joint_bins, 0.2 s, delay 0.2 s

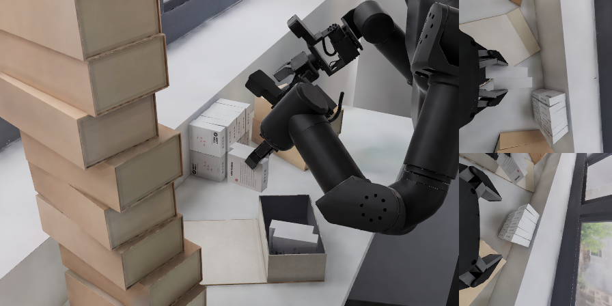R joints 22 -10 -9 -160 -19 81 -1, 352 -222 214, 78 13 -61, 17 -99 0, 107. L joints -20 31 -36 -127 103 65 79, 358 47 169, 51 -23 -83, -41 -91 0, 53. Camera 240 1196 850, 14 -85 -50, -99 -16 0

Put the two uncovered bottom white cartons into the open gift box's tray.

128 128 128 128 128 128 128 255 166 137 133 103 105 102 138 28
